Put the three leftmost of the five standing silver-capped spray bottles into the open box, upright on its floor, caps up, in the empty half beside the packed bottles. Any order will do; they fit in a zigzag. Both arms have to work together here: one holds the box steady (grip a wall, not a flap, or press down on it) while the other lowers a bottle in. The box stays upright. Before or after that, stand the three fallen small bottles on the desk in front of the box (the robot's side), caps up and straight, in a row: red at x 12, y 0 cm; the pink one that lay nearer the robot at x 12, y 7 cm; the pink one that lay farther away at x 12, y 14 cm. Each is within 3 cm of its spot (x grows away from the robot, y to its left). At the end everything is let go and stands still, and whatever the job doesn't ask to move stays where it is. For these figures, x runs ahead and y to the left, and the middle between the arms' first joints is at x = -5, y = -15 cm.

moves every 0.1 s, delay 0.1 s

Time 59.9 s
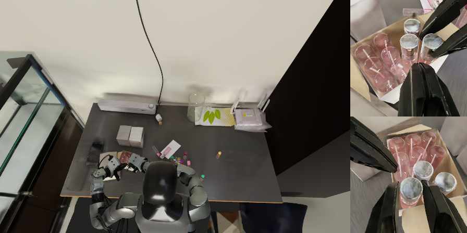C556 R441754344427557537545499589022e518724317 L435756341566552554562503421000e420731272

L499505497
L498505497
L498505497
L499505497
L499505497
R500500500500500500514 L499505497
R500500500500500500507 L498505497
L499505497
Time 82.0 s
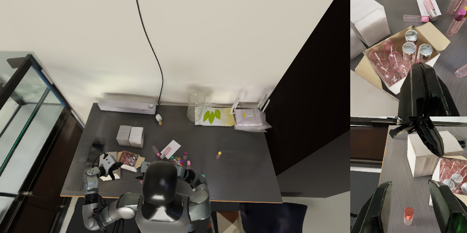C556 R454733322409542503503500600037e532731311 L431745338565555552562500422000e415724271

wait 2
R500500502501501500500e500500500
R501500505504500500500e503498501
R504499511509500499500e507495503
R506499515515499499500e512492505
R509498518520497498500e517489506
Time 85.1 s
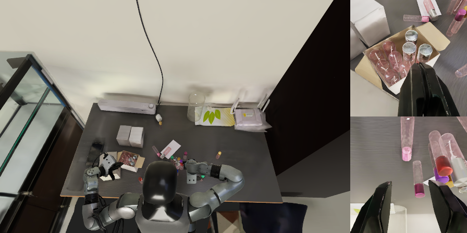C556 R523752341501591542400500502037e564696305 L431745338565555552562500422000e415724271

R502500501
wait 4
R500506501500500500494
R500512501500500500494
R500517501
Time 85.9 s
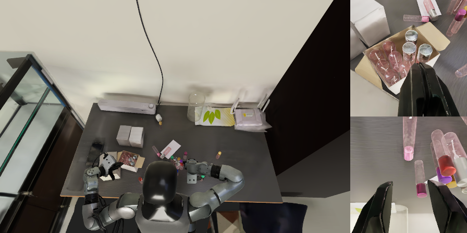C556 R524754342502591542400501503032e564697305 L431745338565555552562500422000e415724271

R499517501
R499511501
R498511501
R498514500
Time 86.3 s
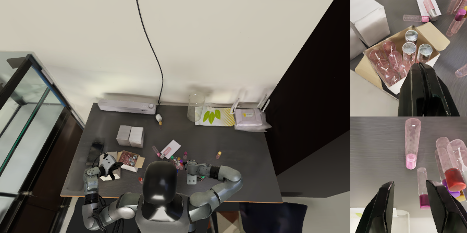C556 R524758342503590543400501504032e564701306 L431745338565555552562500422000e415724271

R498517499
R498515500
R498514500
R497513500
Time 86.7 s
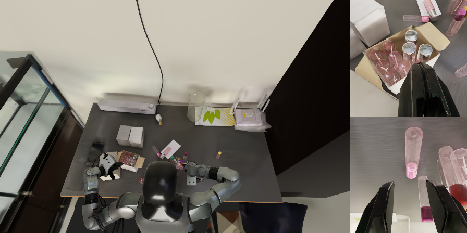C556 R524764342503591542400501504032e563703306 L431745338565555552562500422000e415724271

R498511500
R497509500
R498509499
R497509499
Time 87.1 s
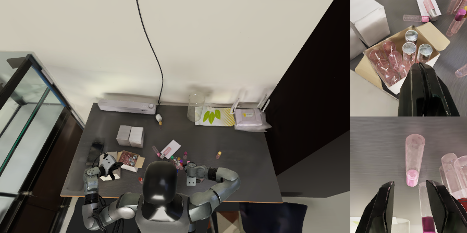C556 R524767342503590543400501504032e563705306 L431745338565555552562500422000e415724271

R497508499
R497507499
R497507499
R497506499
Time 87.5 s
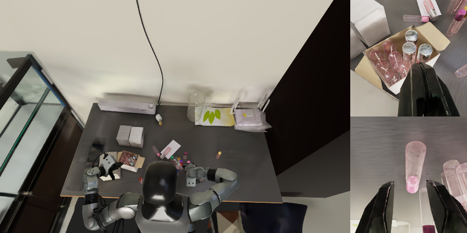C556 R524770342503590543400501504032e562707307 L431745338565555552562500422000e415724271

R497506499
R497505499
R497505499
R497505498
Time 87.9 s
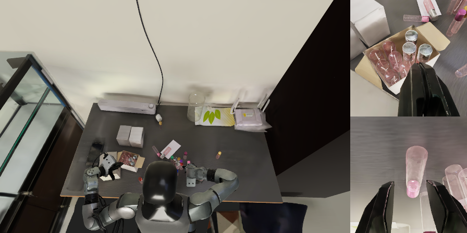C556 R525771342503590543400501504032e562708307 L431745338565555552562500422000e415724271

R497506498
R497505498
R497505499
R497505499
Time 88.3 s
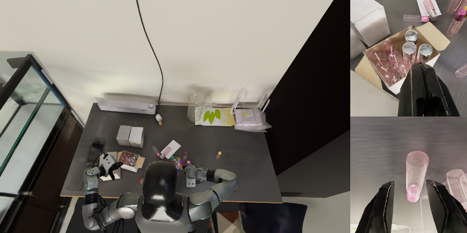C556 R525773342503590543400501504032e562709307 L431745338565555552562500422000e415724271

R496505498
R496505498
R497504498
R497503498
